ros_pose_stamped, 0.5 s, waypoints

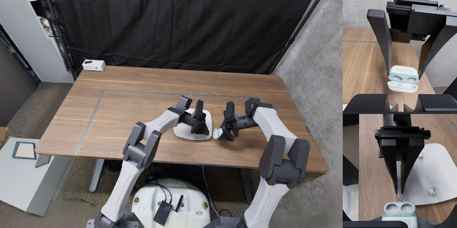R 412 -206 101, 15 72 -67, 97 -23 -3, 58. L 427 -141 78, -18 -94 -30, -98 15 12, 9. Camera -54 44 826, 62 0 -78, 4 -100 3
right_pose: {position: {x: 0.4117, y: -0.2060, z: 0.1015}, orientation: {x: -0.723, y: -0.561, z: -0.308, w: 0.261}}
right_gripper: {position: 0.0583}
left_pose: {position: {x: 0.4270, y: -0.1406, z: 0.0784}, orientation: {x: 0.550, y: -0.588, z: 0.349, w: 0.479}}
left_gripper: {position: 0.0092}

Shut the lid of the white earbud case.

right_pose: {position: {x: 0.4115, y: -0.2057, z: 0.1018}, orientation: {x: -0.723, y: -0.561, z: -0.308, w: 0.261}}
right_gripper: {position: 0.0481}
left_pose: {position: {x: 0.4258, y: -0.1496, z: 0.0729}, orientation: {x: 0.554, y: -0.595, z: 0.351, w: 0.464}}
left_gripper: {position: 0.0086}
